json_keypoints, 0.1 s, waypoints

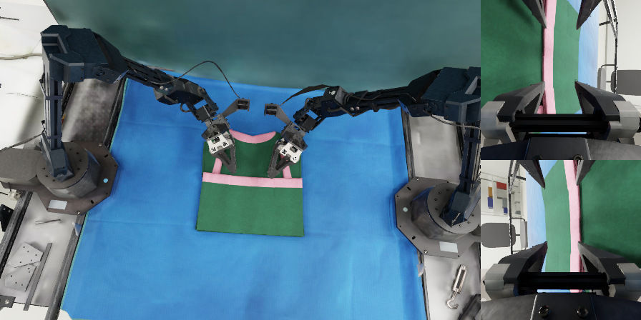R 67 -43 49, -72 49 -48, 55 -1 -84, 47. L 71 61 54, -68 -56 -48, -56 -3 83, 46. Camera -258 20 852, 40 3 -92, 11 -99 2
{"right": {"points": [153.5, -102.1, 106.8, 48.3, -42.4, 77.1, 85.0, -43.0, 21.2]}, "left": {"points": [152.3, 128.1, 110.9, 52.7, 59.7, 81.2, 89.4, 61.9, 26.3]}}

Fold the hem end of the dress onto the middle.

{"right": {"points": [163.6, -107.6, 122.6, 58.0, -47.6, 94.8, 94.3, -47.3, 38.4]}, "left": {"points": [160.7, 136.5, 122.8, 60.2, 67.9, 95.8, 97.2, 69.4, 39.1]}}
